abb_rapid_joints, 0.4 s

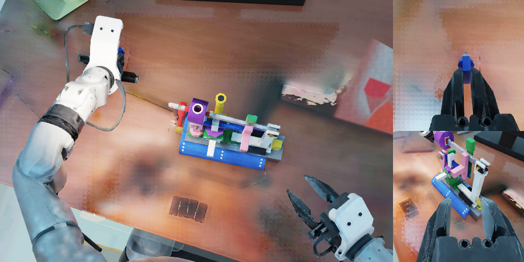R joints -68 -107 116 -32 69 -35 19, 225 -134 185, 55 76 -34, 81 -59 0, 33. L joints -58 52 -72 44 -95 25 11, 415 257 22, 66 6 -75, 11 -99 1, 7. Camera 97 3 961, 22 6 -97, 26 -96 0
T_ROB_R: MoveAbsJ [-68.3,-107.0,116.3,-32.0,68.8,-34.6,18.6], vmax, fine, tool0;
T_ROB_R: g_MoveTo 33.1;
T_ROB_L: MoveAbsJ [-58.0,52.4,-71.5,43.7,-95.4,25.1,11.3], vmax, fine, tool0;
T_ROB_L: g_MoveTo 7.3;

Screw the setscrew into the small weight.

T_ROB_R: g_MoveTo 34.1;
T_ROB_L: MoveAbsJ [-58.1,65.6,-70.4,21.0,-94.7,22.9,15.8], vmax, fine, tool0;
T_ROB_L: g_MoveTo 0.0;
